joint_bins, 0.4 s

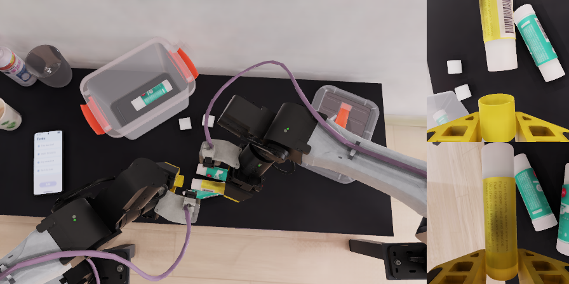R joints 59 132 116 -64 -37 -10, 167 63 114, -44 42 -79, 82 -19 -55, 23. L joints -50 63 38 -30 -1 62, 186 185 121, 38 -43 -82, -82 24 -51, 23. Camera 109 102 771, 23 -1 -97, -2 -100 0

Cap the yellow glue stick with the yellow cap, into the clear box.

128 128 129 127 128 128 0 128 128 127 128 128 128 0
